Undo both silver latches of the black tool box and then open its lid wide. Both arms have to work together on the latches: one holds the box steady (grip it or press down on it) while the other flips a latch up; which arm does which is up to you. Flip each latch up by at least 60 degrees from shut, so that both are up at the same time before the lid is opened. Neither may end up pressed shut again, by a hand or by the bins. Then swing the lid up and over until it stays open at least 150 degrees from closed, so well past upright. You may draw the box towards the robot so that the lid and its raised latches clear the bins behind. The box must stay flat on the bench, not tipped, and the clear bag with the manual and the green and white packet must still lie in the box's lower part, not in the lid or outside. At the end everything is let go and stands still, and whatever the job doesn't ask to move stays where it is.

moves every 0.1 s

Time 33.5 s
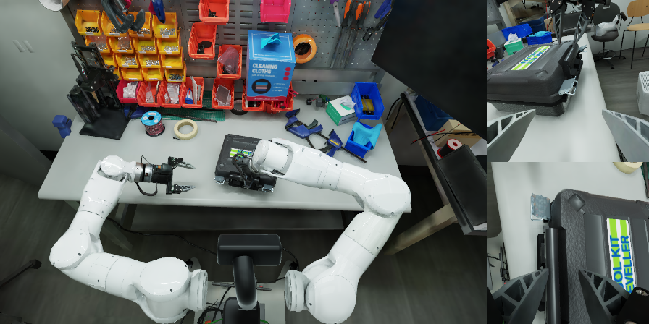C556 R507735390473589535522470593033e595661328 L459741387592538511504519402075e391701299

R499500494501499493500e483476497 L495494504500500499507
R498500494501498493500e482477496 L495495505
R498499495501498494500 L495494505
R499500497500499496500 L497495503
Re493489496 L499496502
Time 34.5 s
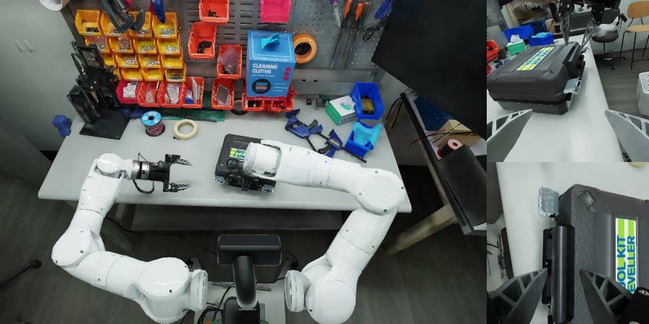C556 R506735387481591535517468593035e588652327 L456739389592537512505519402078e391701301

hold
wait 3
R499508500
R498517500500501500500
R498519496
R499515494e491488496
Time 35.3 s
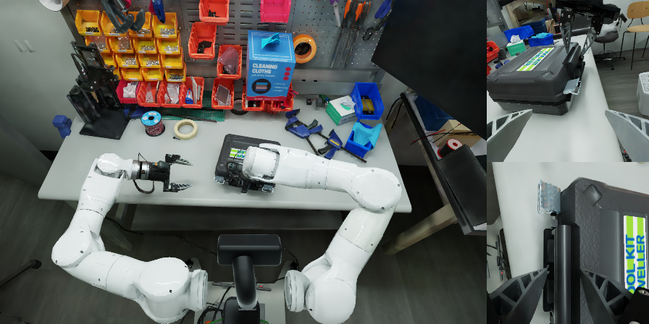C556 R505740387480591535519468593035e587653328 L456739389592537512505519402078e391701301

R499508493e490481491
R501501493
R499503491
R499507491e492487493
R499509496500500500491e488484492
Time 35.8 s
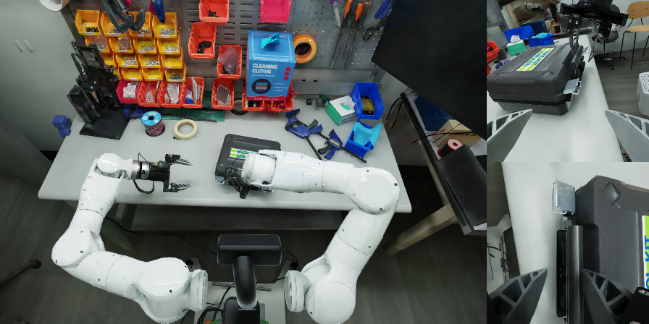C556 R505743384480591535519468593033e583647325 L456739389592537512505519402078e391701301

R503507502501500499490
R502507503500499499494
R501508503e490493498
R500505502e488489495
R503500503501500499492
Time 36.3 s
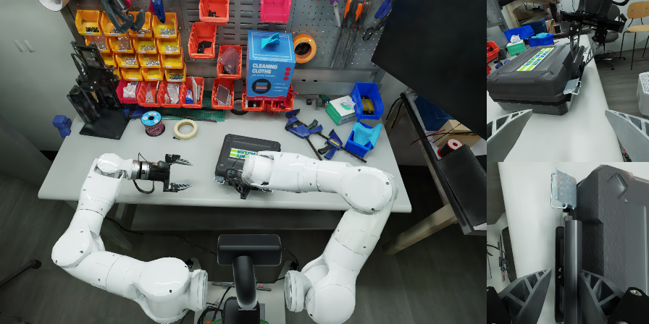C556 R505746385480591535518468593024e579643324 L456739389592537512505519402078e391701301

R502499505501500500492
R501500504500500500484
R501500503500500500488e492493497
R500501501500500499495e492493496
R501501501500500499495
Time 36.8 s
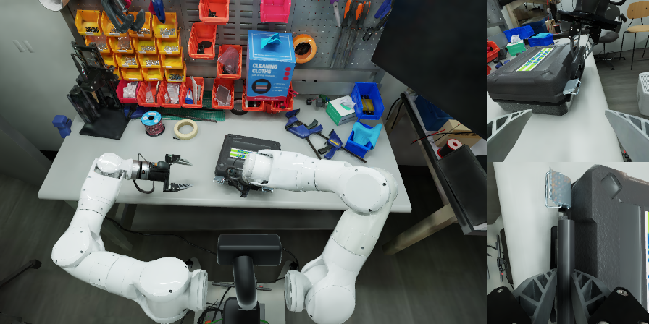C556 R505746386480591536518468593012e577641323 L456739389592537512505519402078e391701301

R501501501500500500495
hold
hold
hold
R502500492500498500490
R503500483500497500490
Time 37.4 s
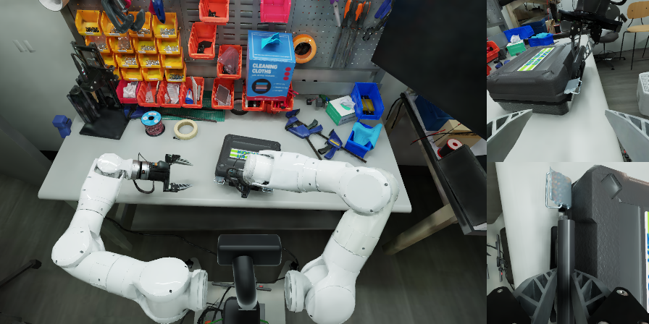C556 R506746385480591536517467593012e578641322 L456739389592537512505519402078e391701301

R505500470500495499490
R505500463500494500490
R503500472499495500490
R504500472499495500490e509493485
R506500466499494500490e512492481
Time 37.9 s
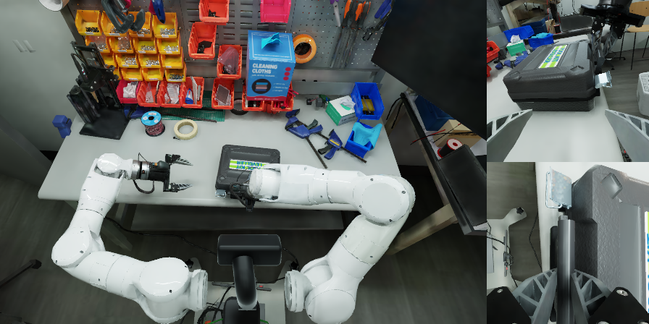C556 R508746371477591534508467594012e584638315 L456739389592537512505519402078e391701301

R504500474499496500490
R503496480499496500490
R504491479500496500490
R503482484500497500490
R500474494
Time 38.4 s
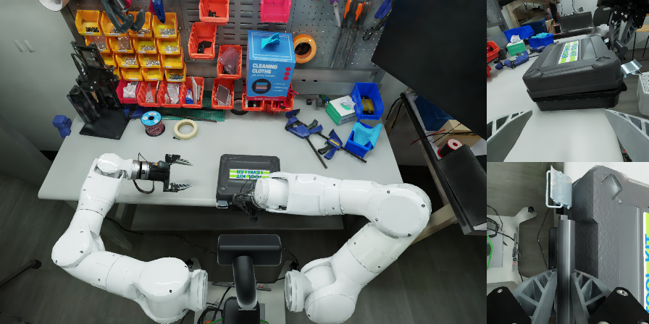C556 R511741361476592531503469595012e589636308 L456739389592537512505519402078e391701301

R499464506
R499457512
R498450521503499501490
R498445527504500501490e492488481
R498446536507500501490e488487485
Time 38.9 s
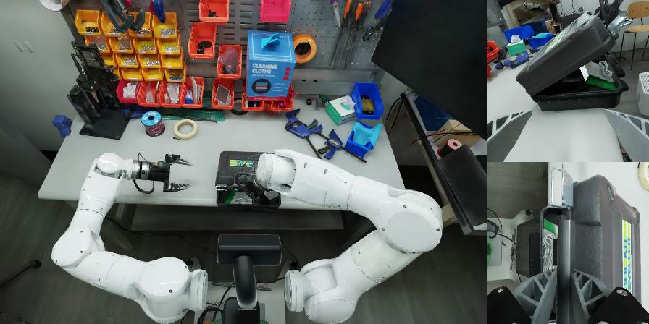C556 R511719369475591532502467594012e589632300 L456739389592537512505519402078e391701301

R499448541509500500490
R500455544508500500490
R501461547508500500490
R501473542506500500490
R501482536504501500490
